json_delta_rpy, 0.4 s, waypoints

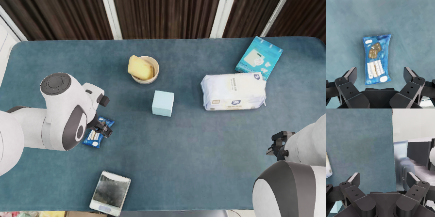R 326 -255 305, -2 0 -100, -100 0 2, 85. L 474 249 65, 0 -1 -100, -37 -93 1, 85. Camera 219 -18 872, 40 4 -92, 8 -100 -1

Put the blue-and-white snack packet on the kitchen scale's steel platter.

{"left": {"position": {"x": 6.7, "y": 5.0, "z": -51.9}, "rotation": {"roll": 0.7, "pitch": 0.2, "yaw": -0.3}}}
